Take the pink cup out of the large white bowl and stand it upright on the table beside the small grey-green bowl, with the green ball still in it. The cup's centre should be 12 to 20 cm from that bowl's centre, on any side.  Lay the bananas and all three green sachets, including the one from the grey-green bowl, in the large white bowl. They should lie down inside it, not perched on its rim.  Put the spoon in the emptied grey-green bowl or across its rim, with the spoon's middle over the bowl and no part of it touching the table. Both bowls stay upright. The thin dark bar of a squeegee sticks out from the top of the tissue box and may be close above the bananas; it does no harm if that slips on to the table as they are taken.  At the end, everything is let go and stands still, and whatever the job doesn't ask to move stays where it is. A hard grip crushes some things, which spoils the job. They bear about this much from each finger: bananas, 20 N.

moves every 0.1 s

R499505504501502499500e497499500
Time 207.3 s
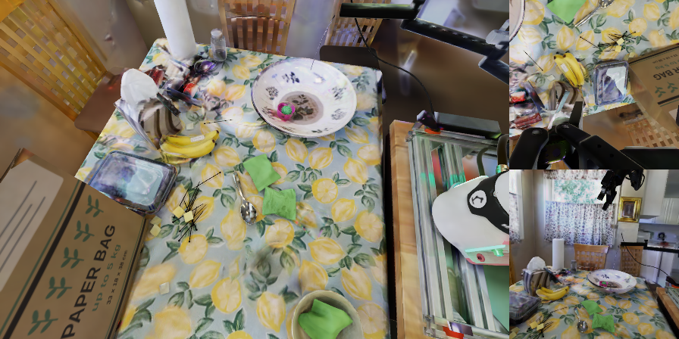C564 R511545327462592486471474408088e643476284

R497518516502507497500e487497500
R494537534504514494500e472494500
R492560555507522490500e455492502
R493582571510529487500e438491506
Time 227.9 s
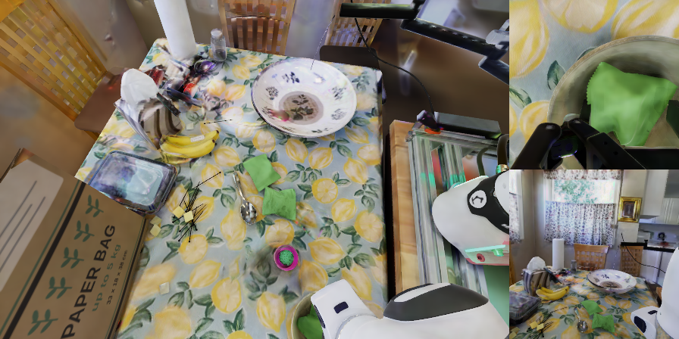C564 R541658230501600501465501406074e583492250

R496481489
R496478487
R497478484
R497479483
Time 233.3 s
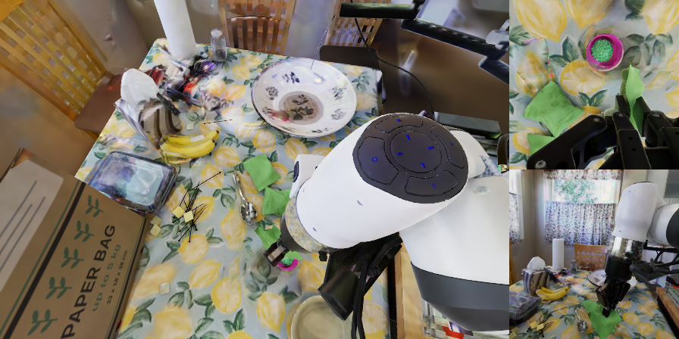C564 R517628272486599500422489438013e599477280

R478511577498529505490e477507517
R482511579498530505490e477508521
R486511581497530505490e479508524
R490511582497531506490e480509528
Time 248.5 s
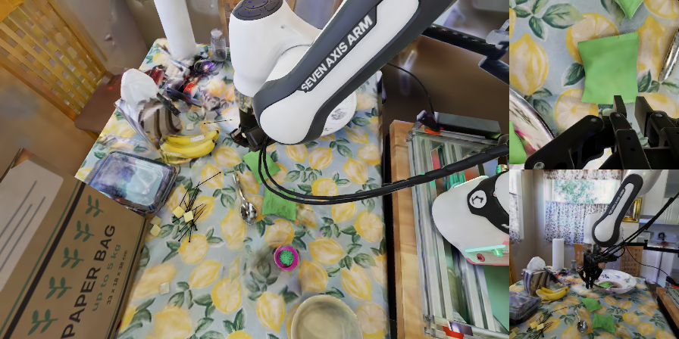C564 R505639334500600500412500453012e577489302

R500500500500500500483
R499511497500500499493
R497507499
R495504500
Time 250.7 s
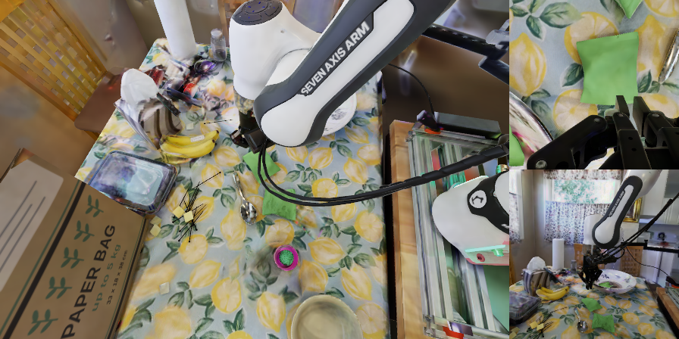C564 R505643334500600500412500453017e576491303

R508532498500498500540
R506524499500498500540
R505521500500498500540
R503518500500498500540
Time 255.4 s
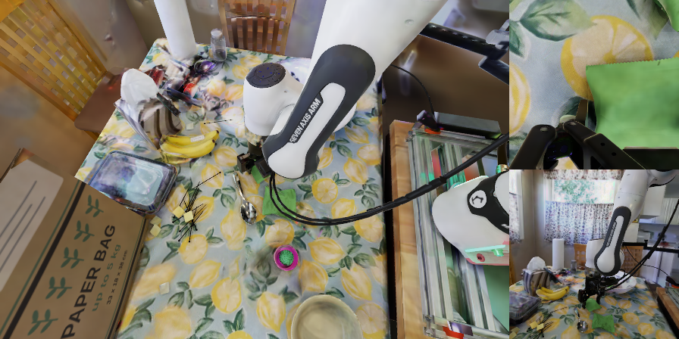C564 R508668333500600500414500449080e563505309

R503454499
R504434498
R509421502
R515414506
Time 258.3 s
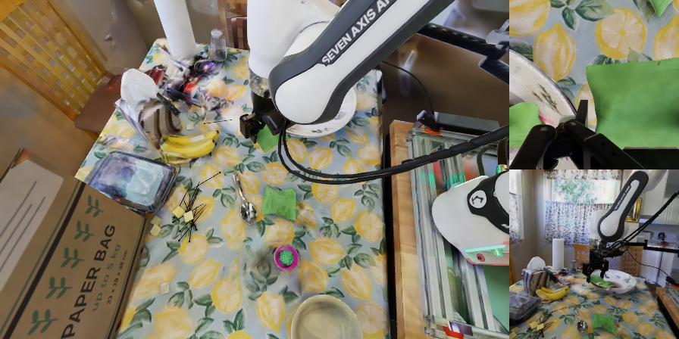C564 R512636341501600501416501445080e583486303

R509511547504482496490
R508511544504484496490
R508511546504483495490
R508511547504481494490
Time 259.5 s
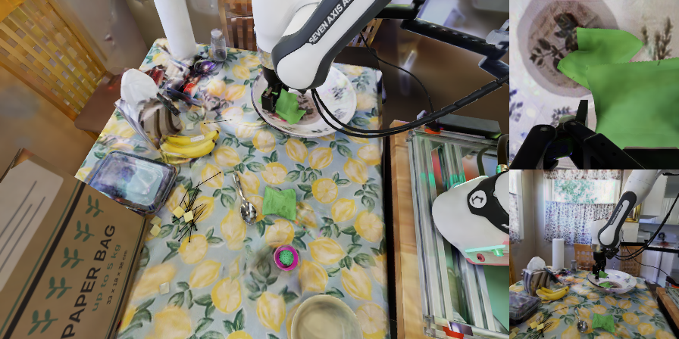C564 R523643376513598512453517413080e577495316

R508516547502482493490
R507515543502483493490
R508520544502485494490
R509523544502487495490
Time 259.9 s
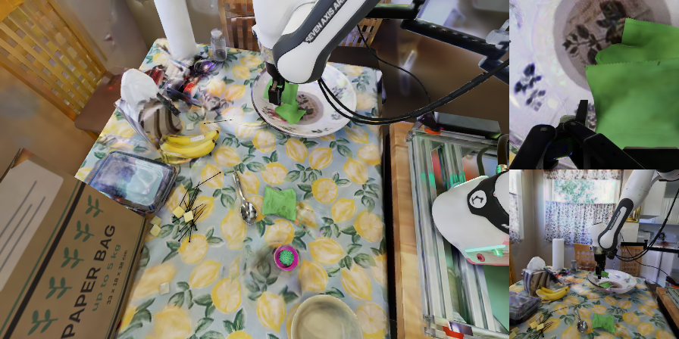C564 R526647388517597516468521408080e575500321

R509526542501488495490
R509529539501491497490
R509532537501494498490
R505530528501496500490
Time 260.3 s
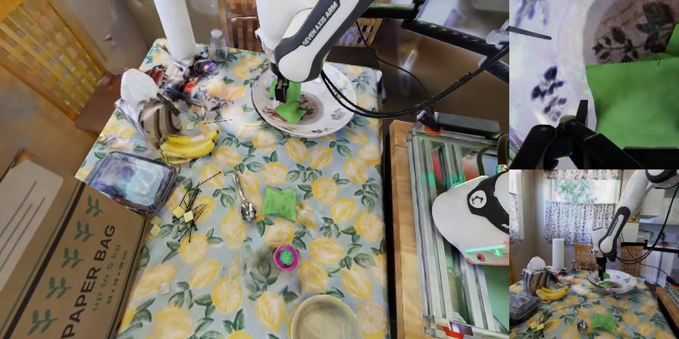C564 R531654397520597516475521406080e573506326

R501527521502497501490
R497519514502497502490
R494512509502497502490
R494507507502497502514
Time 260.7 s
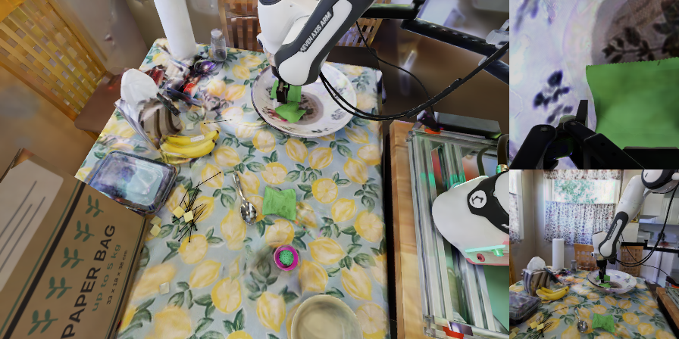C564 R533658400521596517475522406080e572510329

R495506506501497502508
R495506506501497502508
R495506505501498502500
R496505505501498502500
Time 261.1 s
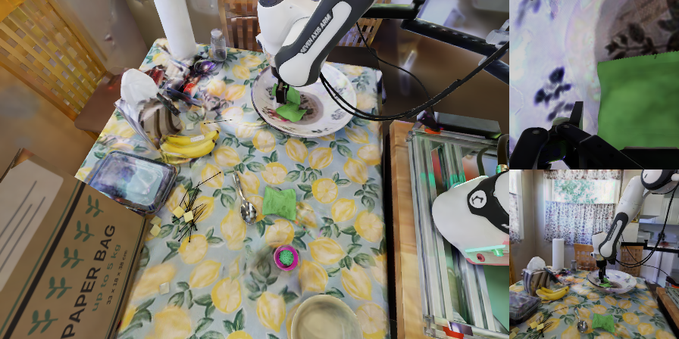C564 R532659401520596518477522405088e571511329

R497504503
R498502501
R498500499
R498499499
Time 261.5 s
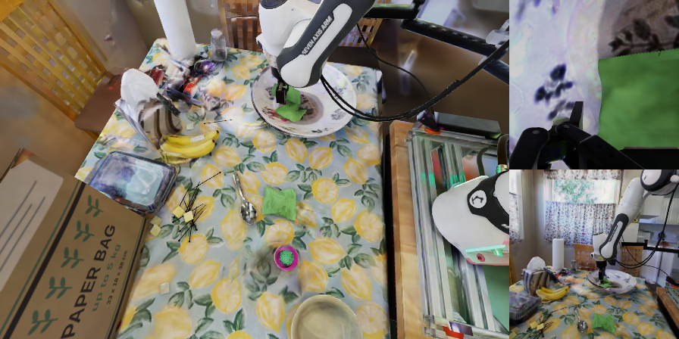C564 R531660402519596518478522405088e572512330

R499499499
hold
R496486491
R492474483
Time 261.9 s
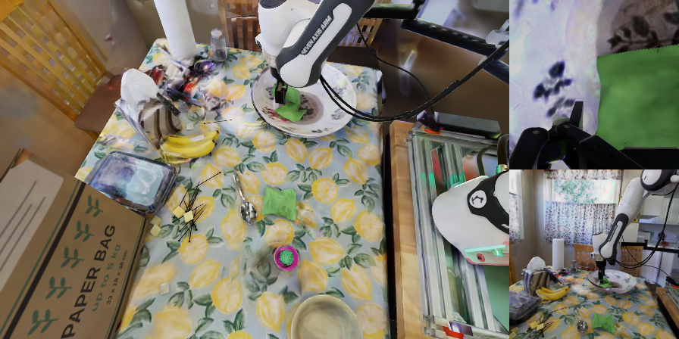C564 R531660401518597518478522405088e572512331

R490467471
R493463460499501500500
R498462450
R505469457498501498500
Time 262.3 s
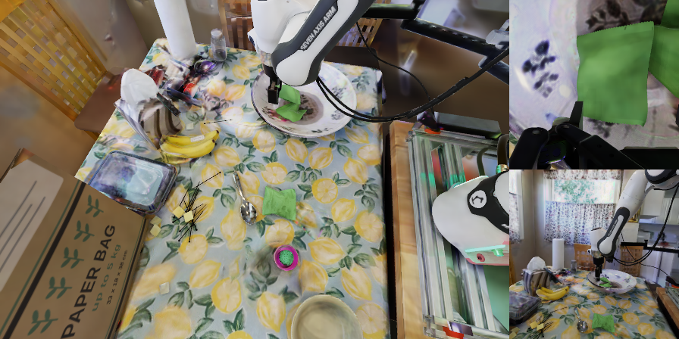C564 R523652394515597519478522405088e573506326

R510473454497500498500
R513477452496500498500
R513478446496500499500
R513481454497500499500
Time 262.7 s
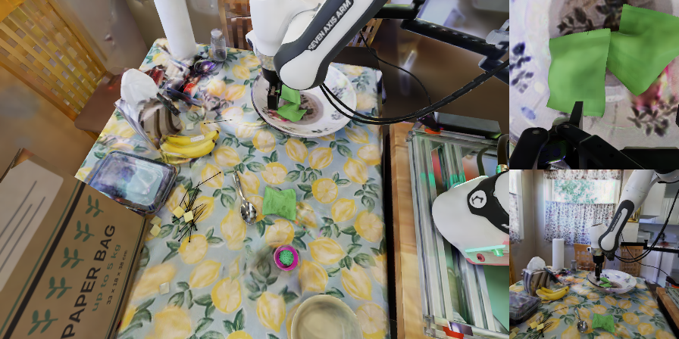C564 R523648383514598517479519404088e576500321

R512480452497500499500
R511479450497500500500
R510478446496500500500
R510481454497501500500
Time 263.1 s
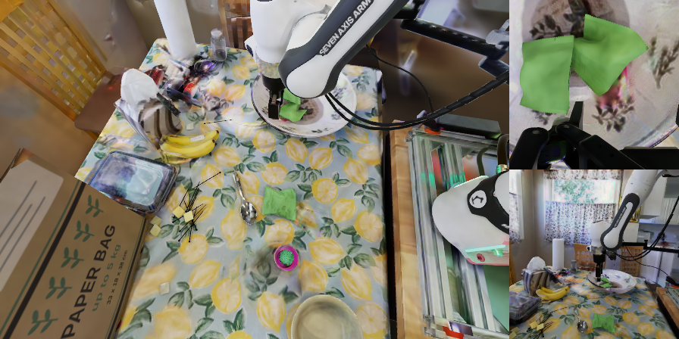C564 R522645373513598515481517403088e578495317

R510483452497501501500
R510486450496501501500
R509488444496501502500
R509489453496501502500
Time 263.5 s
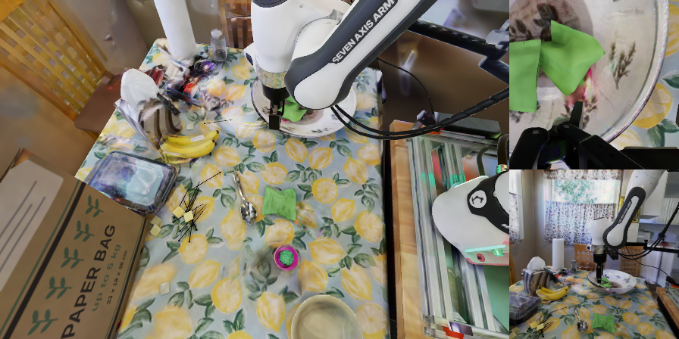C564 R521642359511599512482514403088e581491312

R508494453496501502500
R508498452496501502500
R508502448496501503500
R508502455497501502500
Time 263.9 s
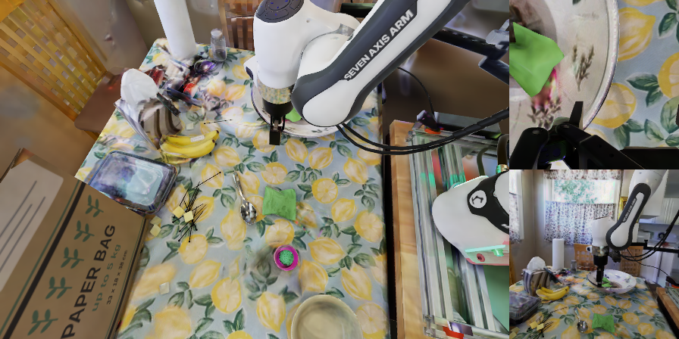C564 R521642348509599510483511402088e582489309

R508504455497501502500
R508507455497501502500
R507510451497501502500
R508508459497501502500
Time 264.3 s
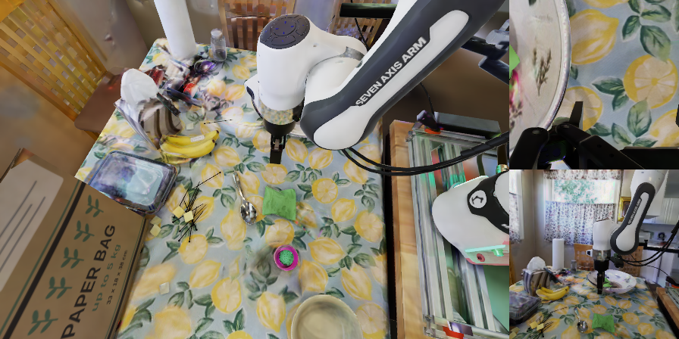C564 R520646335506600507485508402088e580489306

R507510459497501502500
R506513458497501502500
R506516454497501502500
R506515461497501501500
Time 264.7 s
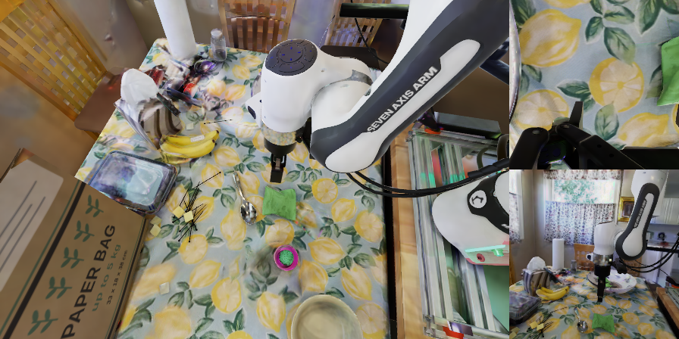C564 R519649323503600505486505401088e578489304

R506516461497501501500
R506515464497501501500
R506514465
R506513468
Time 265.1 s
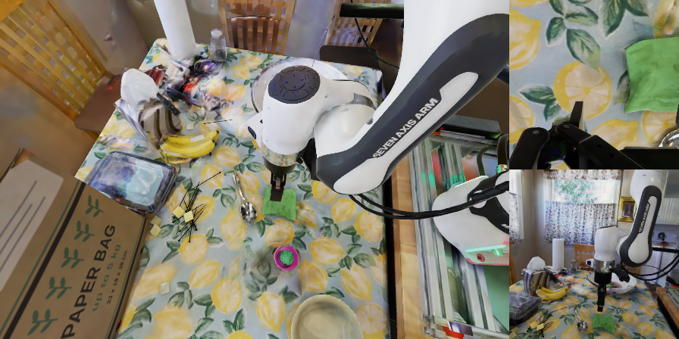C564 R519653313502600502487503401088e575491302

R506511474498502500500
R506509479
R507507484499502500500
R507506486
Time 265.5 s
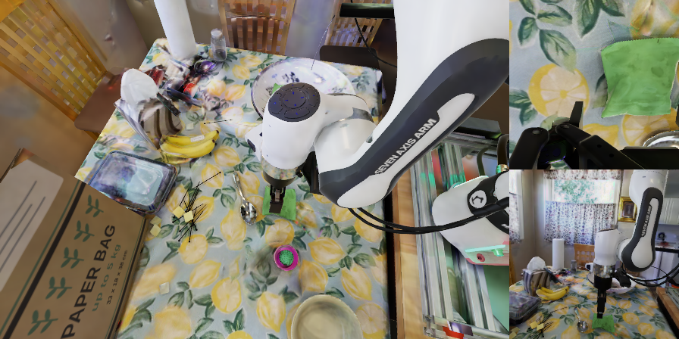C564 R518656307501600501487501401088e572493301

R507505487499501500500
R507505488
R507505488
R508505488
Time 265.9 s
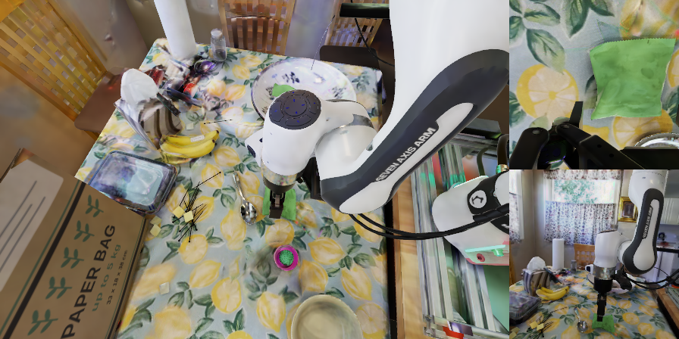C564 R518657304500600500488500401088e571493300

R508504490
R508503493
R508502496
R508501498
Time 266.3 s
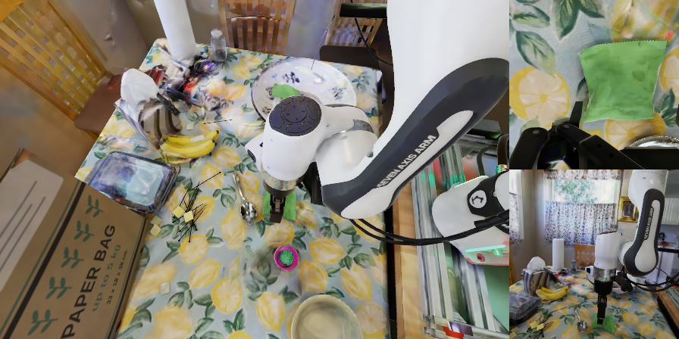C564 R518658302500600500488500401088e570494299

R507501500
R505500501
R502499502
R501498501
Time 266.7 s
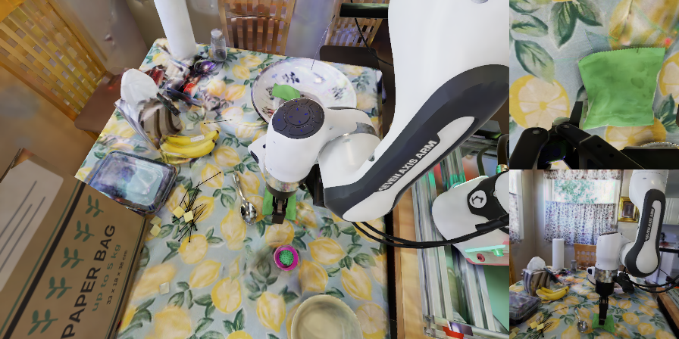C564 R519658302501600500486500401088e570494298

R500498501
R500498501
R500498500
R500498500
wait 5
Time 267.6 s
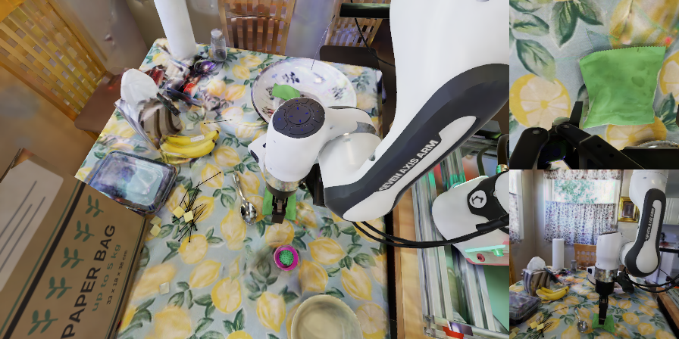C564 R519658302501600500486500401088e570494298

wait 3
R500505501
R499509502500499500500
R499513502
R499517501
R498521501
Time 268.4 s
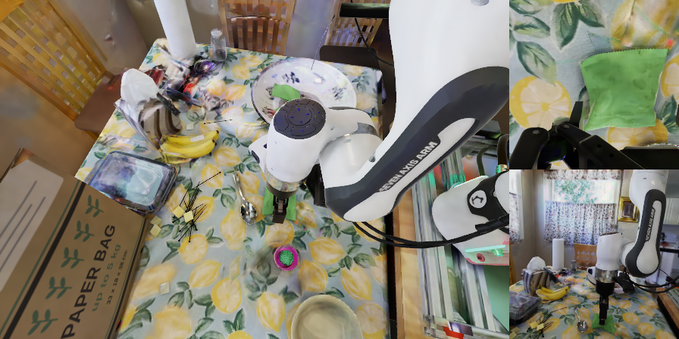C564 R520659302501600500486501401088e570494298

R497523501
R496525501
R494525501
R493525502
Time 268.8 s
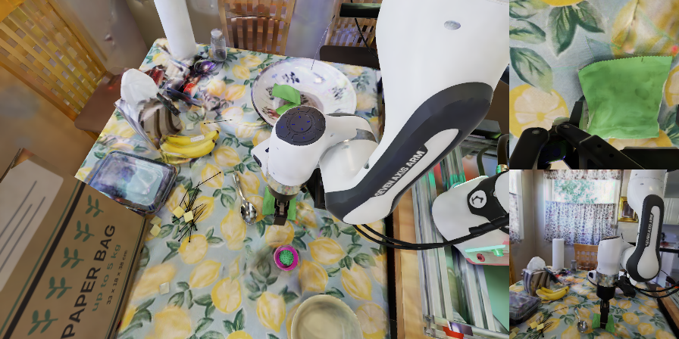C564 R521662302501600500486500401088e567497298

R493525502
R493520502
R493515502
R493511501
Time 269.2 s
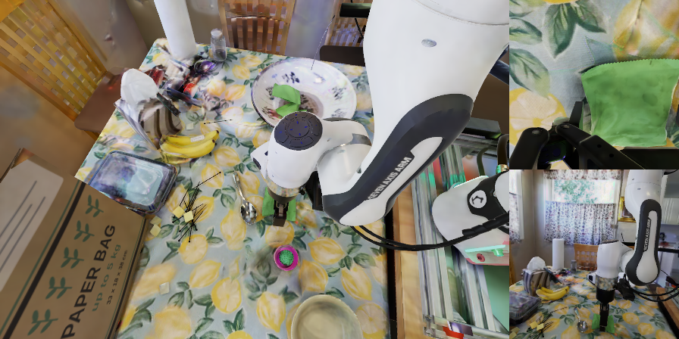C564 R521666302501600500486500401088e564499298

R494509501
R494508501500499501494
R494508501500499501494
R495507501500499501460
